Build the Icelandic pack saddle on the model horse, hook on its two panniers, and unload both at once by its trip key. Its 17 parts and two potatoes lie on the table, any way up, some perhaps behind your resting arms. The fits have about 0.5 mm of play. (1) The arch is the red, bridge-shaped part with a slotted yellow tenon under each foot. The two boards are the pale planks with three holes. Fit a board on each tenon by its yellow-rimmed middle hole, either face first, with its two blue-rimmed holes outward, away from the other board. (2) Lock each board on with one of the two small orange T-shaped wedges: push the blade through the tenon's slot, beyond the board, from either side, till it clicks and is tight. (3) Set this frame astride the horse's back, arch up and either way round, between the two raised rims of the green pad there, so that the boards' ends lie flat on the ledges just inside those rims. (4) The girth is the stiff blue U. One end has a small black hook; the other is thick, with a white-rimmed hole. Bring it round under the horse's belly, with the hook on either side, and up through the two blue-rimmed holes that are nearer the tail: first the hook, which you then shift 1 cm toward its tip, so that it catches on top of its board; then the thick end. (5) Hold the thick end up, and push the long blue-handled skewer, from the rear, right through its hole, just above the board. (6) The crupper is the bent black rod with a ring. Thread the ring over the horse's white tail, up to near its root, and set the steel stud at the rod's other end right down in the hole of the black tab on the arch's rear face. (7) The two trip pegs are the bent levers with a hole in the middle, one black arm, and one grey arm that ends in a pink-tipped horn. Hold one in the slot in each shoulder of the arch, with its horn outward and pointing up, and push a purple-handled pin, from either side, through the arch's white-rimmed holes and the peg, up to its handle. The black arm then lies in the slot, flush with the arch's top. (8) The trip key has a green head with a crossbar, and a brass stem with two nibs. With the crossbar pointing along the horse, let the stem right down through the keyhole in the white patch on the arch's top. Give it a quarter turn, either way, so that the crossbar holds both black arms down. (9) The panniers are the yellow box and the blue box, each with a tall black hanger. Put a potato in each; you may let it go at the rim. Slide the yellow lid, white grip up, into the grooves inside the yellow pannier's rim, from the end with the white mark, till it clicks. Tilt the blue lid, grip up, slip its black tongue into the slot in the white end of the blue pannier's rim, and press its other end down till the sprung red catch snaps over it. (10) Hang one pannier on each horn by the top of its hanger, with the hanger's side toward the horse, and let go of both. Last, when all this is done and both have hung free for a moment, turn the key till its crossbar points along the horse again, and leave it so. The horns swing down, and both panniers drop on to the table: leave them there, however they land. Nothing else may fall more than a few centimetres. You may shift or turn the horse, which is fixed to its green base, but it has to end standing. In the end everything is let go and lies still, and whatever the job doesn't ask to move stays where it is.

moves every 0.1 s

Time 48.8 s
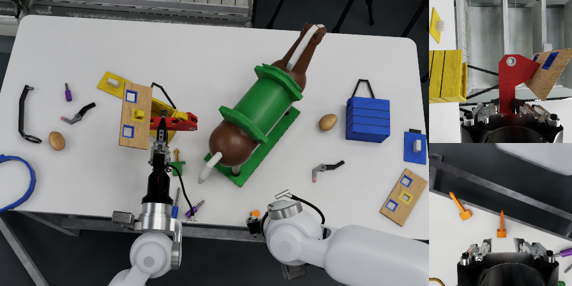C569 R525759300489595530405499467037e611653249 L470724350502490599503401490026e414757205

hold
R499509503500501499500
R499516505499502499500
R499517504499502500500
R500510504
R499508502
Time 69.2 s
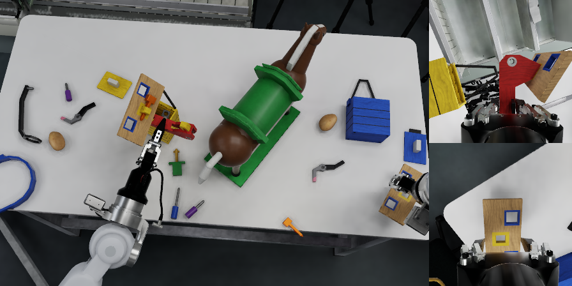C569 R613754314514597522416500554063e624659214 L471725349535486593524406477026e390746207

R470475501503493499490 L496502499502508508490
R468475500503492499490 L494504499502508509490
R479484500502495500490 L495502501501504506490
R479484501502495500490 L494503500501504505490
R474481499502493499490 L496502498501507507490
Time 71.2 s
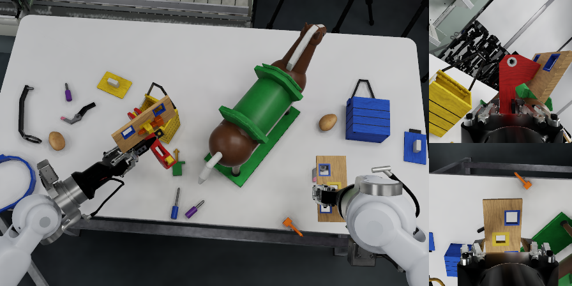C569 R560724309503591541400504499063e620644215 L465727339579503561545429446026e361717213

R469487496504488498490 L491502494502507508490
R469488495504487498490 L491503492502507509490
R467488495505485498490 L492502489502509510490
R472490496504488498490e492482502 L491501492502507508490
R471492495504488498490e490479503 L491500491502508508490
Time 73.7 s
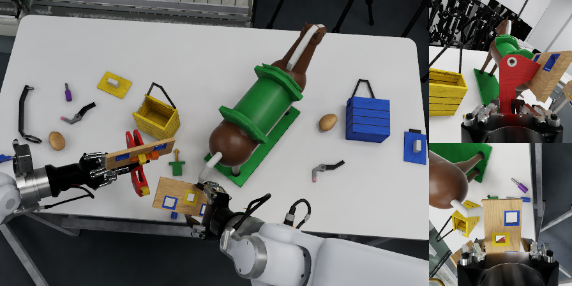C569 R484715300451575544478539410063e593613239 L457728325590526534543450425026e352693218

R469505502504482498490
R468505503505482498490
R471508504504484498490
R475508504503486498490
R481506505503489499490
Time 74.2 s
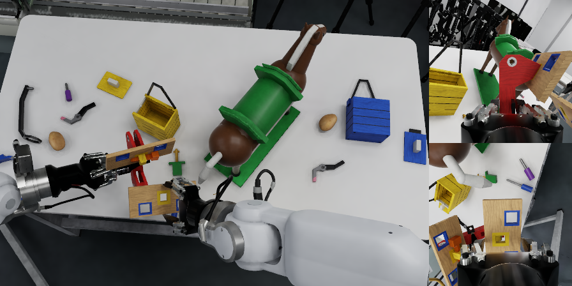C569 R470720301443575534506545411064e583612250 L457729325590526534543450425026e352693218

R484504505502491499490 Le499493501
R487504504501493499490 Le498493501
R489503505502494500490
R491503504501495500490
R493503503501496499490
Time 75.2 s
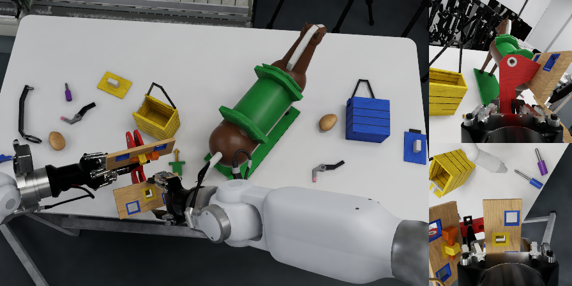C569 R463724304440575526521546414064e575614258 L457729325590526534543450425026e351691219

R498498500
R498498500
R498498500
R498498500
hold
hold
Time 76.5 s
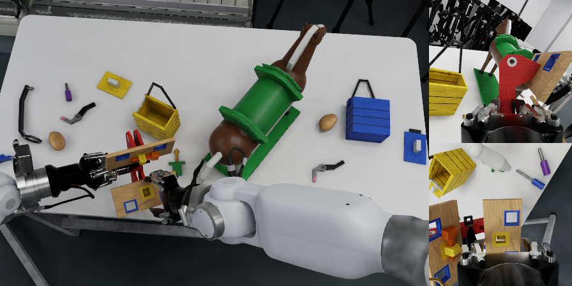C569 R461725305441576526522546414064e573614260 L457729325590526534543450425026e351691219

R498507502
R499504502
R499502501
hold
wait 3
R499503501
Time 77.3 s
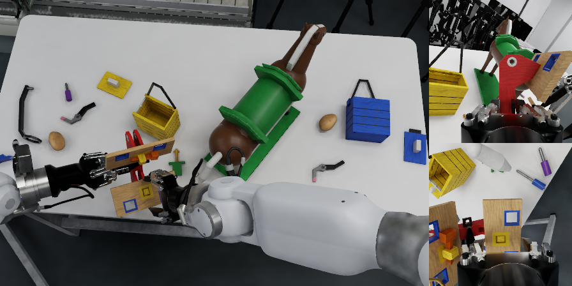C569 R460727306441576526522546414064e572615261 L457729325590526534543450425026e351691219

R498506502
R497507503
R497506503
R497506503
R497506503
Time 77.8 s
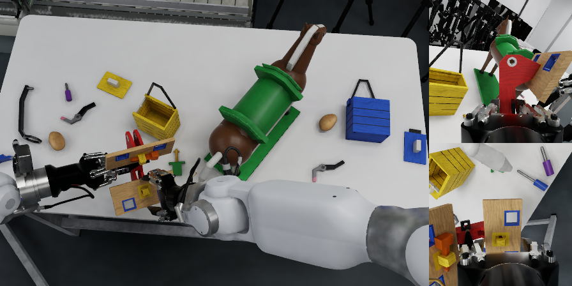C569 R459730307441576526522546414063e570616264 L457729325590526534543450425026e351691219

R498504502
hold
hold
hold
R500500500500500501514
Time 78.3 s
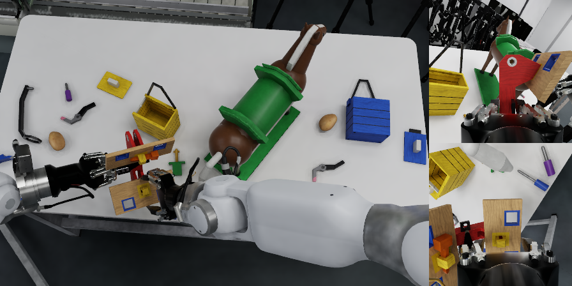C569 R459731307441576526522546414064e569617265 L457729325590526534543450425026e351691219

R500500500500500501512
R501500500500500500511
hold
hold
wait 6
R506492497
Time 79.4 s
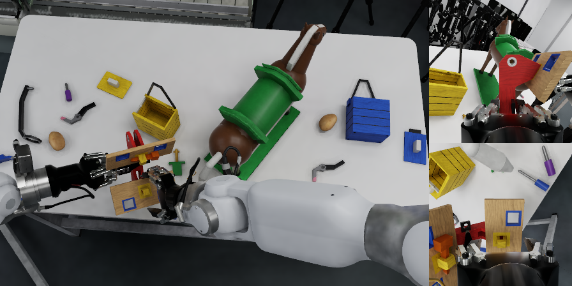C569 R459730307440576526522546414075e570616264 L457728325590526534543450425026e351691219

R512484495
R515480494
R515481493
R523489492499505499500
R531497491498510498500
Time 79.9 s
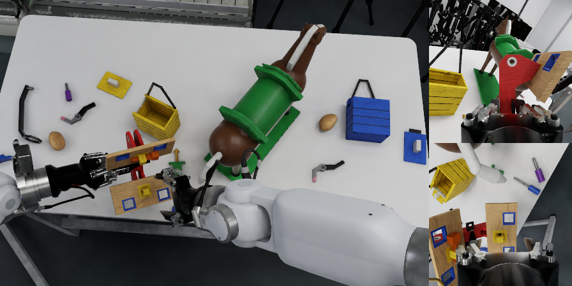C569 R469723304443577528518546413075e579613254 L457729325590526534543450425026e351691219

R528501490498509499500
R527502490498508499462
R532505491498510498462
R534506490498512497473
R533508490496512497491
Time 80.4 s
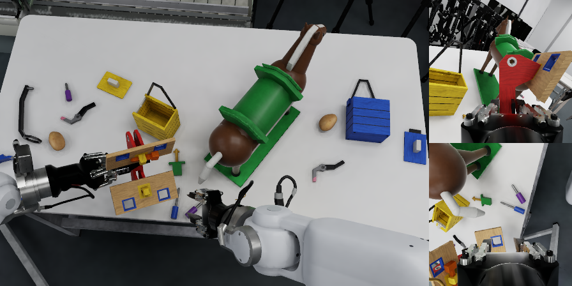C569 R485725299452580535502541409038e589612244 L457729325590526534543450425026e351691219

R533509491495511498500
R533509493496511498500
R532510494495511498500
R532512494494511498500
R531512496494510499500
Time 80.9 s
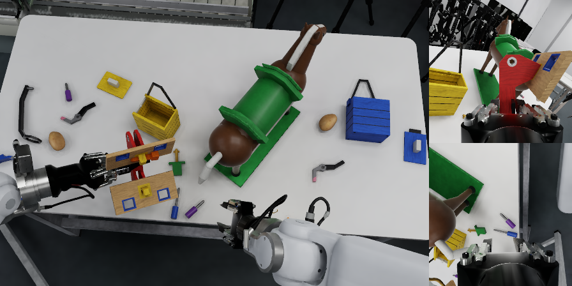C569 R502730295462585536485532407037e596615236 L457729325590526534543450425026e351691219

R530513496494510499500
R532515497493511499500
R529515498493511500500
R529515500493511500500e502499492
R530517502493511500500e500496493
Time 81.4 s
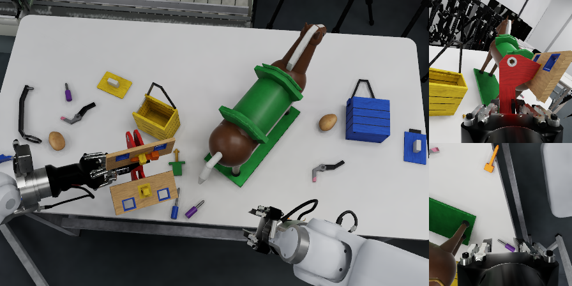C569 R517738293469590531468521408037e602618230 L457729325590526534543450425026e351691219

R529515503494510500500
R528516503494511501500
R529519504493512501500
R526518503494511501500e499500502
R526519504494511501500e497498504
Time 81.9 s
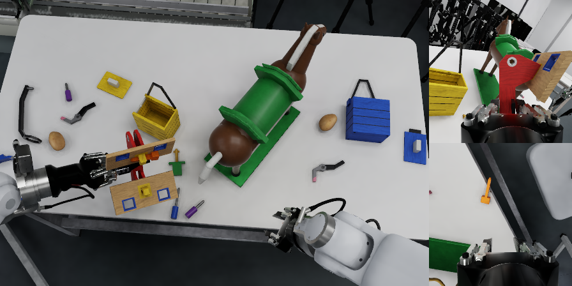C569 R531747294472592526450509414037e604619229 L457729325590526534543450425026e351691219

R528519505494511500500
R525518505494511500500
R515511503497506500500
R512509504498505500500
R512510504498506501500
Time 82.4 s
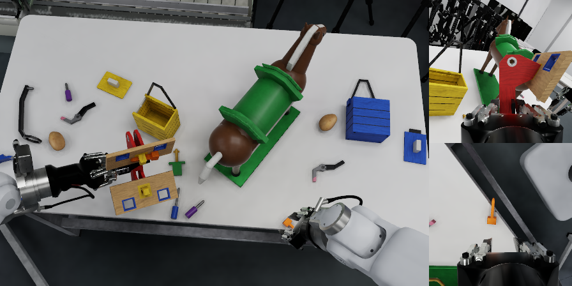C569 R540754295475594523439503421037e604621231 L457729325590526534543450425026e351691219

R512510505498506500500
R510508504498505500500e497499506
R508506504499504500500e496498505
R508506503499503500500
R507506502499503500500
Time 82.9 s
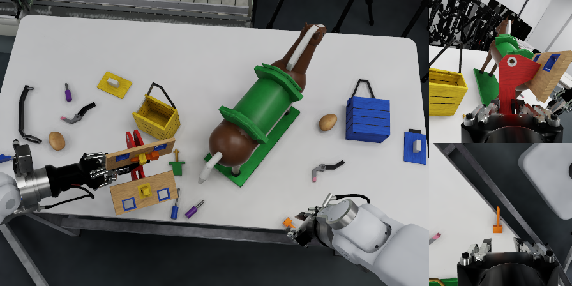C569 R544757296476595522434500425037e604622232 L457729325590526534543450425026e351691219

R507505502499503500500
R506505502499503500500
R505504503
R503502502
R502501502
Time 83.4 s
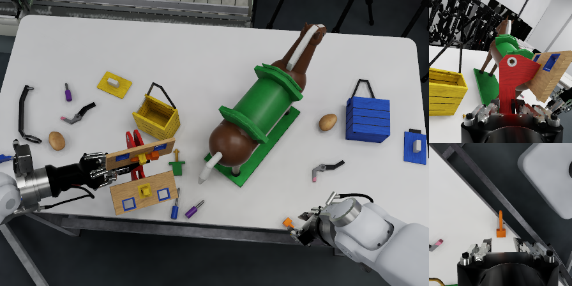C569 R546759296476595521431499427037e605623233 L457729325590526534543450425026e351691219

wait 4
R498509502
R496516504
R496516503
R498508503
R498507503500499500500
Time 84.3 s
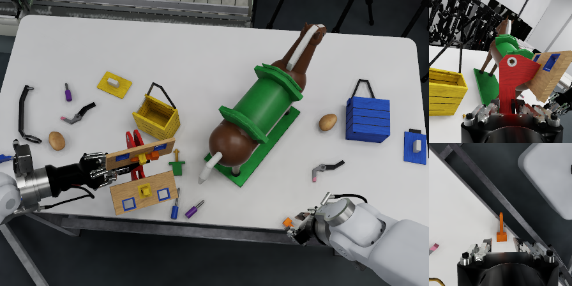C569 R545765297476595521431499427037e604626238 L457729325590526534543450425026e351691219

R498508504
R499508503
R498507503
R498505503
R498505502
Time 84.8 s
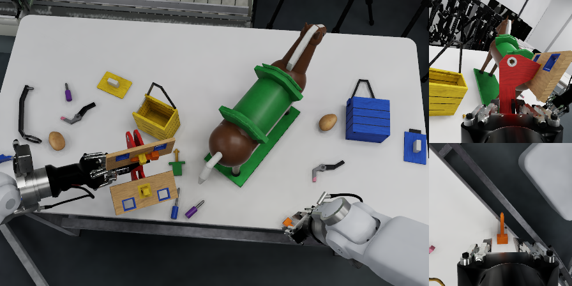C569 R544768298476595521432499427037e604628242 L457729325590526534543450425026e351691219

R498506503
R499505502
R500502501500500500463
R500500502500500500463
R499499501500500500475
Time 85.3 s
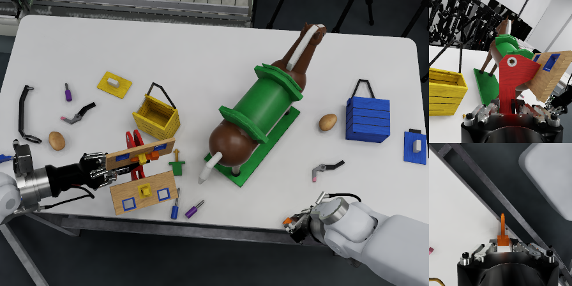C569 R544770298476595521432499427019e603629243 L457729325590526534543450425026e351691219

R499499501500500500481
R499499501500500500481
R499500500500500500481
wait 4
R500489500
R500478500
R499472501
R500473500
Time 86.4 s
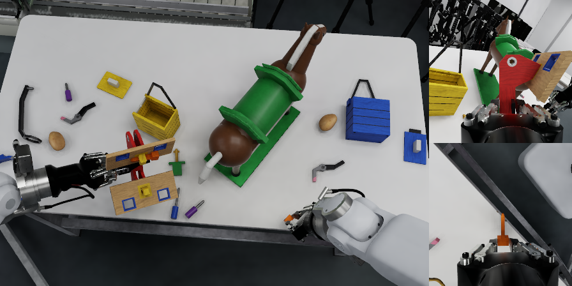C569 R544762299476595521432499427019e603624239 L457729325590526534543450425026e351691219

R486468500502497500490
R473463500503495501490
R462460499504492501490
R458460499505491501490e481474493
R454461497506489501490e478474495
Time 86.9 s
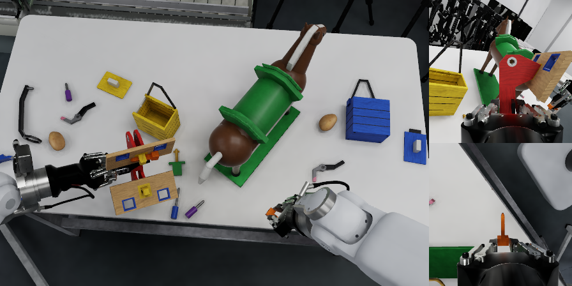C569 R528743299473593524440503420019e597615234 L457729325590526534543450425026e351691219

R454464496506488501490
R459472495506489501490
R465478496505490501490
R467482496505491501490
R478487497503494501490
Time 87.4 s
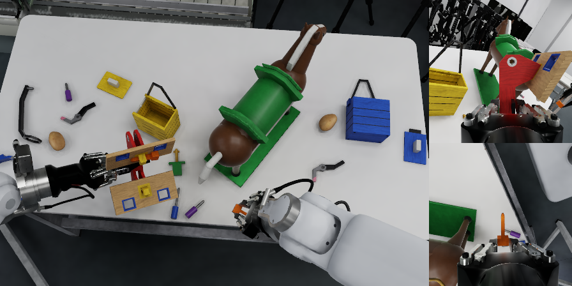C569 R509731298467590527455510411019e590608234 L457729325590526534543450425026e351691219

R478489496504493501490e488490500
R472487497505491501490e485490502
R467485495505490501490
R477490497503493501490
R477492496504492501490
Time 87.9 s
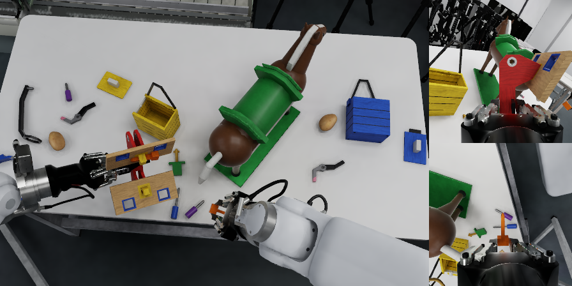C569 R496725297462588529467517407019e584604235 L457729325590526534543450425026e351691219

R470491497505490501490
R465489496506489501490
R478493498504493500490
R478494499504493501490
R470493500506490501490
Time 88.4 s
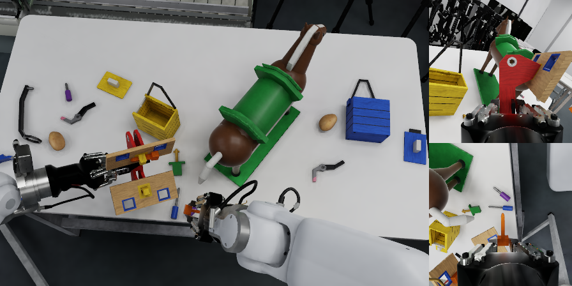C569 R482721296456585530482525405019e578602240 L457729325590526534543450425026e351691219

R466493499506489501490
R465494500506489501490e485501516
R464496501507488502490e484503518
R466497500506488502490
R467500502506489501490
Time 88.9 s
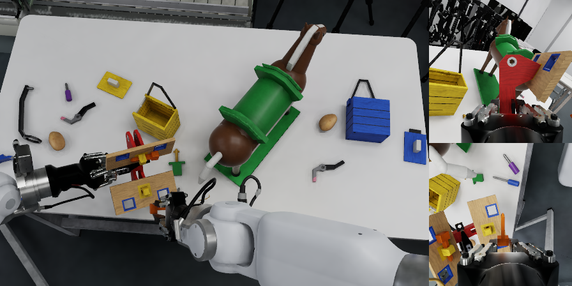C569 R464719296448580529502536407019e569602248 L457729325590526534543450425026e351691219

R465502504506489501490
R467504504506489501490
R482501504503494501490e496511517
R486503506502496501490e501514518
R485506507502496501490
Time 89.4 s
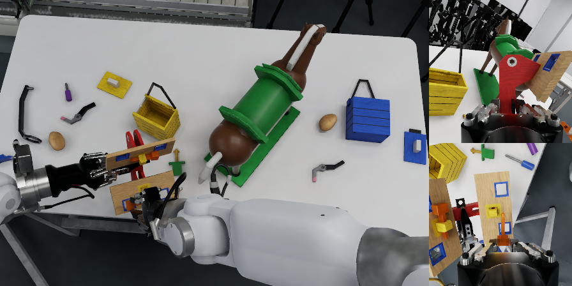C569 R453721298443578528515542411019e563606257 L457729325590526534543450425026e351691219

R485507506502496501490
R488505506502496501490
R490504506502497501490e501513514
R492504505502498500490e504515514
R493502503
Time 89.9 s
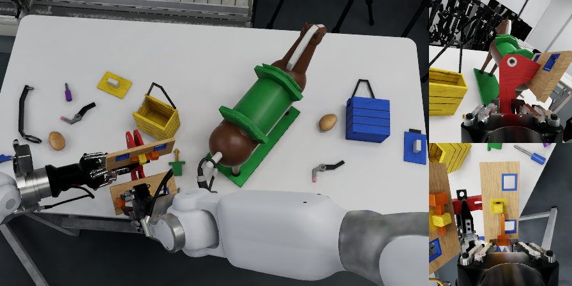C569 R447724300441577527519545413019e560611263 L457729325590526534543450425026e351691219

R493501503501498501490
R494502504
R494503504501498500490e503512511
R497502503e507513510
hold
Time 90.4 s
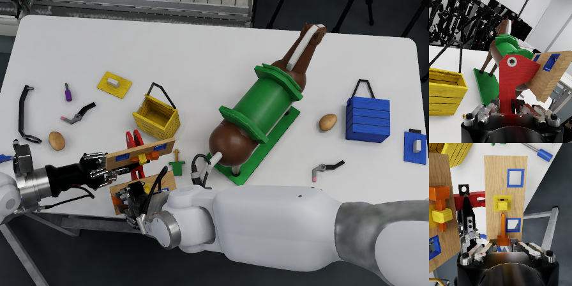C569 R445725302440576526522547414019e561615267 L457729325590526534543450425026e351691219

hold
hold
hold
R503501502
R506503503
R507504503
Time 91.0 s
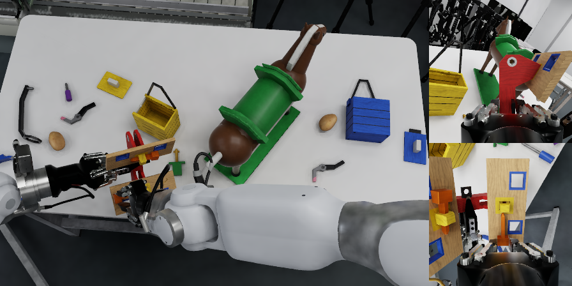C569 R446725303440576527522547414019e562616267 L457729325590526534543450425026e351691219

R507504501
R506503501e510509504
R507504501e511511505
R509505503
R511506504499501500490
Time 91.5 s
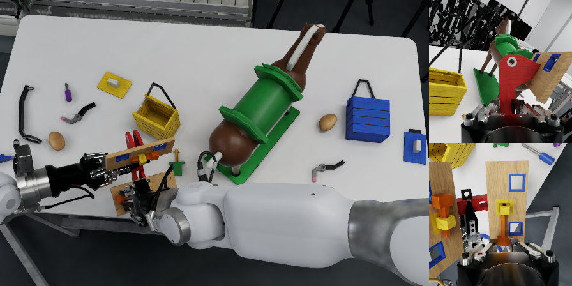C569 R447725303438574526522547415019e566618268 L457728325590526534543450425026e351691219

R511506504
R510506504
R508506503
R507506503
R507506503
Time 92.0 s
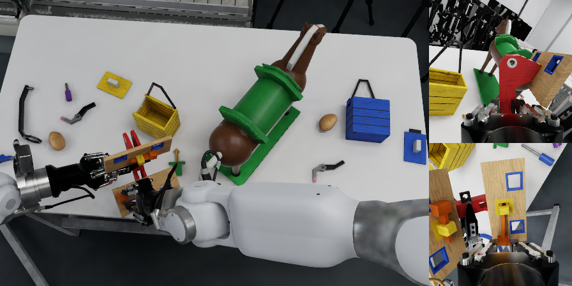C569 R448725303438574525521547414019e567619267 L457729325590526534543450425026e351691219

R507506502
R507506502
R507506503
R507506503
R507506502
R507506502
R507505503
R507505503
R507506502
R503504501
R500503500
R501503500
R497500499
R494498498501500499490
